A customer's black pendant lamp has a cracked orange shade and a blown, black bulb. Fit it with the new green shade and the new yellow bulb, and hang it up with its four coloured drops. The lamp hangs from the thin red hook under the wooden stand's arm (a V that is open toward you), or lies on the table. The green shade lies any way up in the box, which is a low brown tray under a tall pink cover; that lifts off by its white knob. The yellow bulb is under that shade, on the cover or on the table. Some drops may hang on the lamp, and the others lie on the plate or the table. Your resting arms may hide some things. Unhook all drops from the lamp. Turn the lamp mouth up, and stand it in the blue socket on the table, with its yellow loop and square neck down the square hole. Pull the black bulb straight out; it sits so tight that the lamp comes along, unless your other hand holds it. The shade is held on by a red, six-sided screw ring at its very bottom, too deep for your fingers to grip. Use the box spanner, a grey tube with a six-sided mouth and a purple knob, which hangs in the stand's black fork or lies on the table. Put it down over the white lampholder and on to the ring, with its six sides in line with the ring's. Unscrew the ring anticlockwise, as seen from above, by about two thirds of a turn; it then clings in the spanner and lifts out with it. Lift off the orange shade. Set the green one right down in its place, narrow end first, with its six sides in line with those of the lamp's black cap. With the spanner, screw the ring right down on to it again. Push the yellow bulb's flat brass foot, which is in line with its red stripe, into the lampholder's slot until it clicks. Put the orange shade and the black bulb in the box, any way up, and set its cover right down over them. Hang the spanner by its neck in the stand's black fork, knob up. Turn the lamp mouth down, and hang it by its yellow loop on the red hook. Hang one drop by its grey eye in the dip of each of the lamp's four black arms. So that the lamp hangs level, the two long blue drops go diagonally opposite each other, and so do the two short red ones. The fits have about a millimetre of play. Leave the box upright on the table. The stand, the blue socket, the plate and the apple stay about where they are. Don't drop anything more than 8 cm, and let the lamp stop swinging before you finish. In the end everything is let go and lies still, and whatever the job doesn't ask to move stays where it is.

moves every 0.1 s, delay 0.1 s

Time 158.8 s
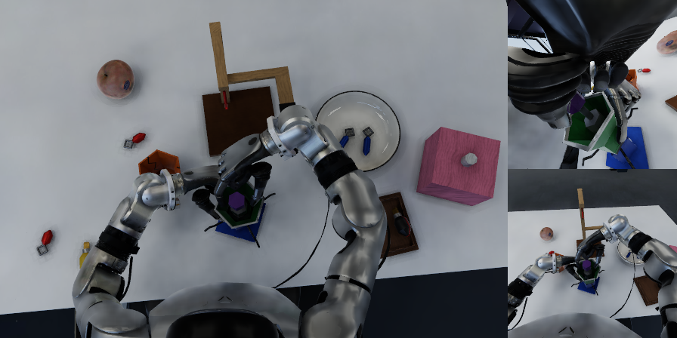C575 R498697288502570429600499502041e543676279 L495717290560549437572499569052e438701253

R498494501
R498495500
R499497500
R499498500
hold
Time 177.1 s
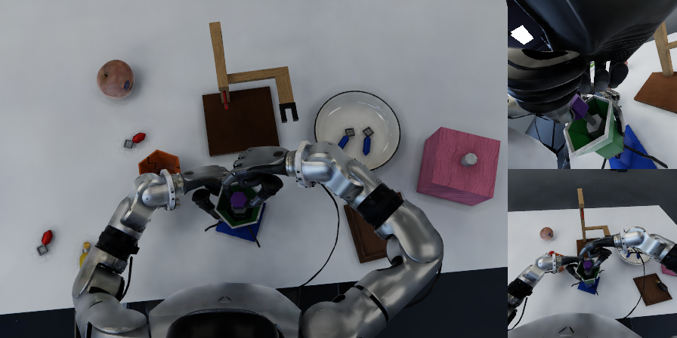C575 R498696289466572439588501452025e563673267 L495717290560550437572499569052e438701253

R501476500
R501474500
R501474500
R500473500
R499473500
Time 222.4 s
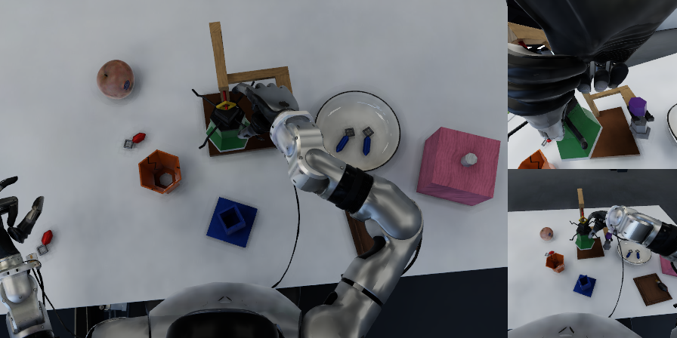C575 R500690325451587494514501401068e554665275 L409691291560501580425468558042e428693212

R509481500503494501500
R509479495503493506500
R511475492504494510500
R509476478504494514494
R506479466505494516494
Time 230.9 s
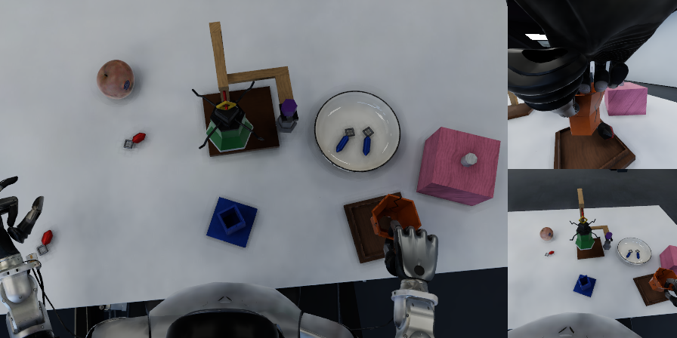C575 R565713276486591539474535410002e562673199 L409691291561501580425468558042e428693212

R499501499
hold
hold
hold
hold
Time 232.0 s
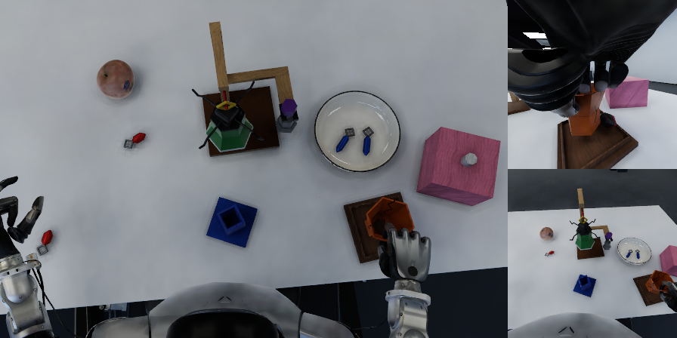C575 R564718275484591538473533410002e563675200 L409691291561501580425468558042e428693212

R499515499
R499508499
R499502500500499499525
R499501500500499499525
R500501500500500499514
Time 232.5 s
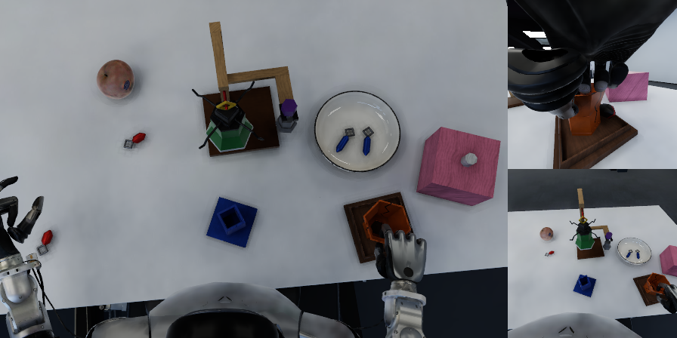C575 R564724275484591538473533410013e563678201 L409691291561501580425468558042e428693212

hold
hold
hold
hold
hold
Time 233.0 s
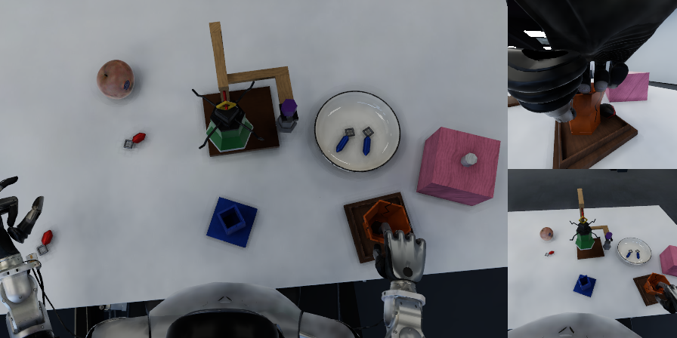C575 R564724275485591538473533410020e563678201 L409691291561501580425468558042e428693212

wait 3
R501491496
R502482492
R503475492501501502500
R504472495502502504500
R510473505502505506500
R515474513502508507500
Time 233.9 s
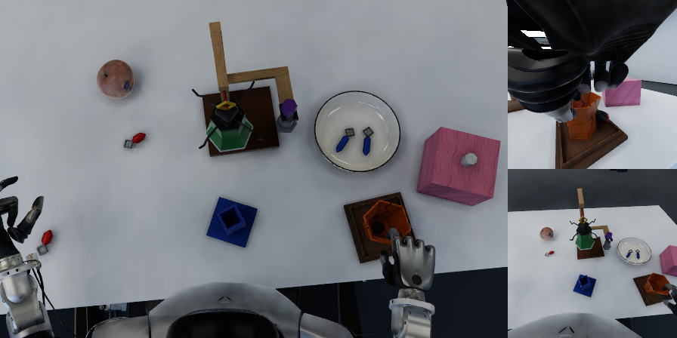C575 R566717272485591538471532410020e562673198 L409691291561501580425468558042e428693212

R525477522502512510506
R532479526503515512506
R545481530503519517508
R554483531503523520507
R563489533502525524509
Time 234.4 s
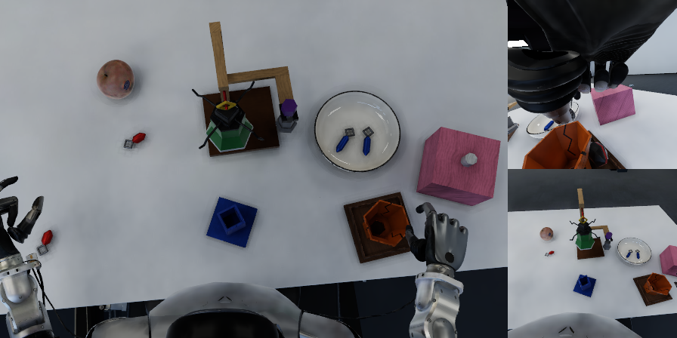C575 R578707284477586546448529419026e566675205 L409691291561501580425468558042e428693212

R569495533502527526507
R562505532501524525505
R553514529500520522500
R540520524498515516500
R531521522498511512500
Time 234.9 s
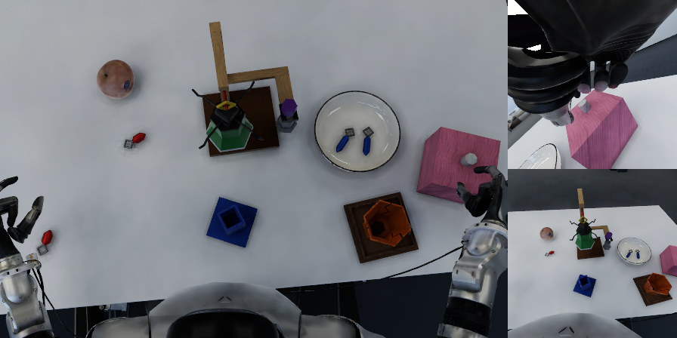C575 R600705300467574559420511441033e574679224 L409691291561501580425468558042e428693212

R522517515497507507500
R516513510498504504500
R510508502497502501500
R506501500
R503496500
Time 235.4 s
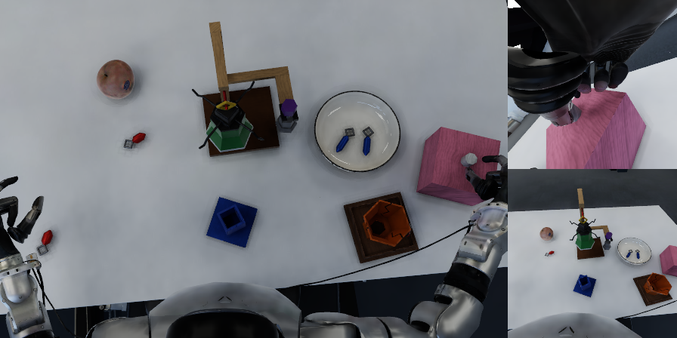C575 R609712308464570561414499450033e573683239 L409691291561501580425468558042e428693212

R502493502
R502493502
R502492502
R502493502
R501495501
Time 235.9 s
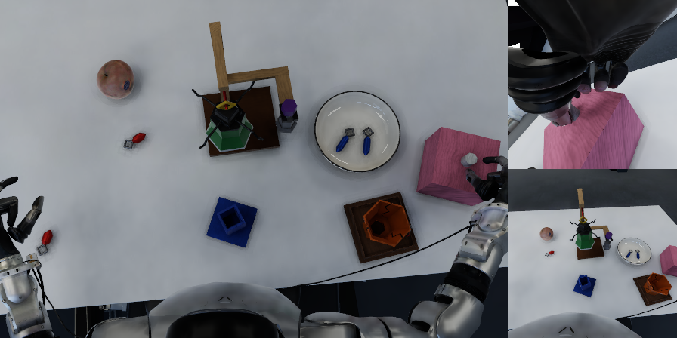C575 R609712307464571560414499450033e573682239 L409691291561501580425468558042e428693212

R501497501
R501498500
hold
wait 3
R498504506
R495508512501500499500
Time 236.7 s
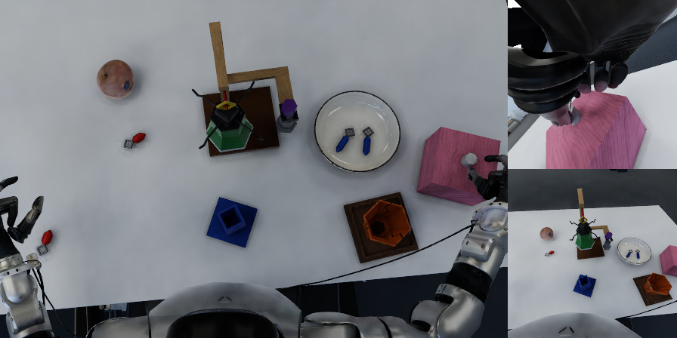C575 R609711308464571561414500450033e573682239 L409691291561501580425468558042e428693212

R494513512
R494516508
R496511505
R497507502
R498504501499500500476
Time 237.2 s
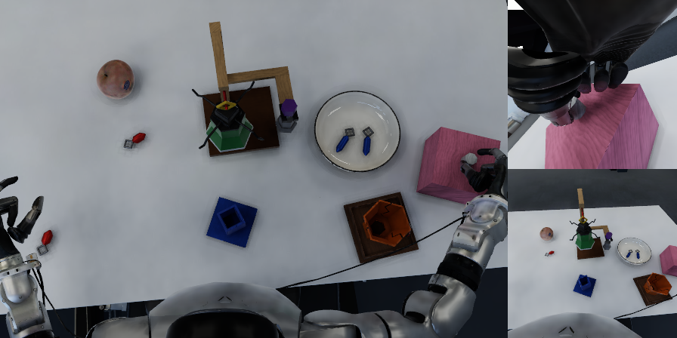C575 R608714312465570562414501450033e572684242 L409691291561501580425468558042e428693212

R498503501500500500476
R498503501500500501491
R498503501500499501493
R498503501500499501493
R498503501499499500493
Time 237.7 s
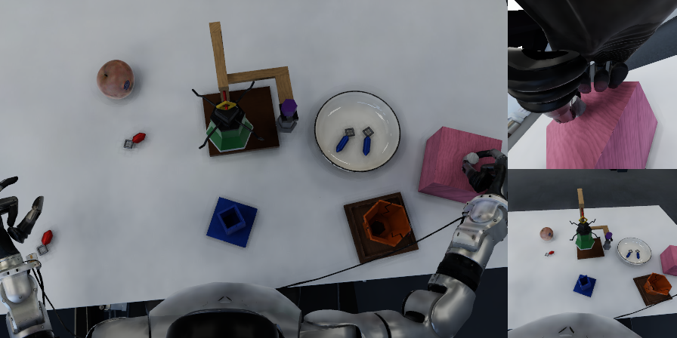C575 R608714312465570562413501450021e572685243 L409691291561501580425468558042e428693212

R498503500
R498503500
R498503500
R499503499
R499502499
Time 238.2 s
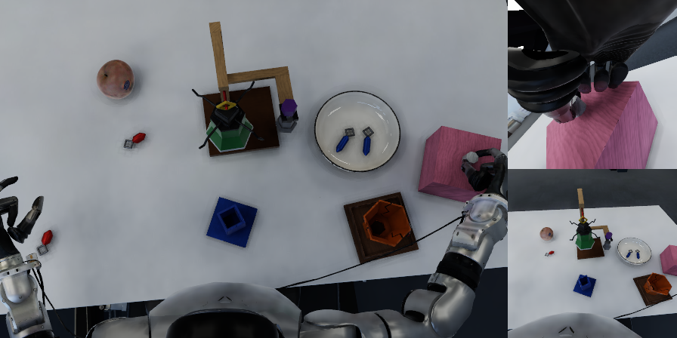C575 R607714312465570562414502450021e572685243 L409691291561501580425468558042e428693212

R499502499
R499502499
R499502499
R499502499
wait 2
R500502499
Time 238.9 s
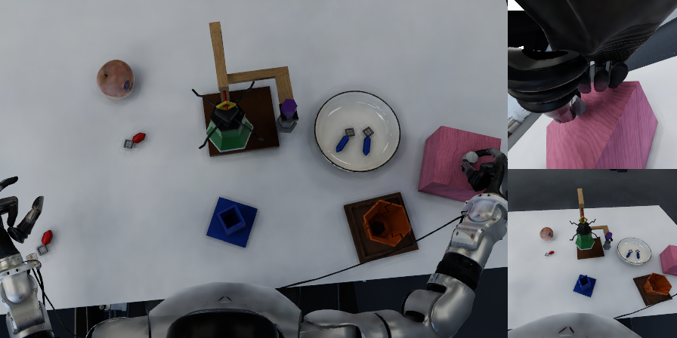C575 R607714312465571562414502449021e572684243 L409691291561501580425468558042e428693212

R500502499
R500493499
R501484499
R500471499501498503490
R501458500504497504490
R491442497509496504490
R481431493512495505490
